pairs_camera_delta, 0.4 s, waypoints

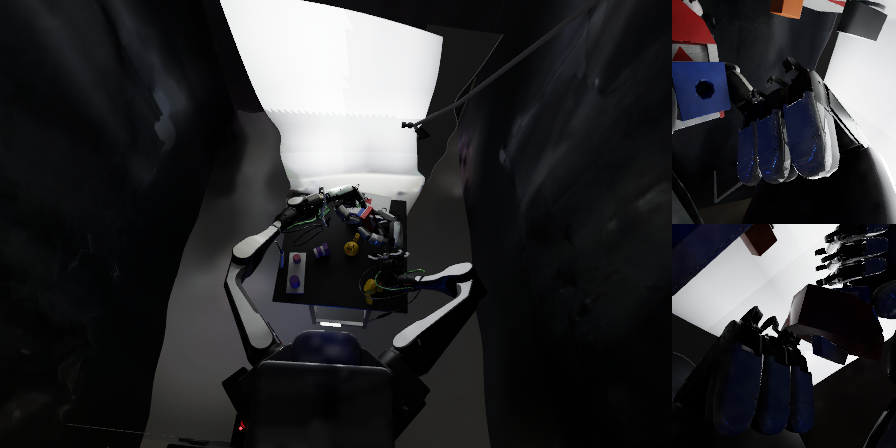R 117 -11 1290, -72 -67 -19, -56 72 -40, 69, tips 38 119 69, 41 24 77, 23 74 5, 38 72 -10, 49 71 -26. L 90 -32 1297, 81 51 -28, 58 -70 41, 36, tips 33 -102 75, 34 -40 77, 17 -76 7, 31 -76 -4, 42 -80 -24. Camera 1272, 0 -51 -86

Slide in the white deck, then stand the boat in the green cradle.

R: position x=+27 y=+2 z=-26 rotation rx=-0.3 ry=+0.6 rz=+0.2 grip=+6 thumb thumb_x=+0 thumb_y=-1 thumb_z=+0 index index_x=+0 index_y=+1 index_z=+0 | L: position x=-1 y=-1 z=+0 rotation rx=+0.1 ry=+0.5 rz=+0.0 grip=-36 thumb thumb_x=+0 thumb_y=+0 thumb_z=+0 index index_x=+0 index_y=+0 index_z=+0
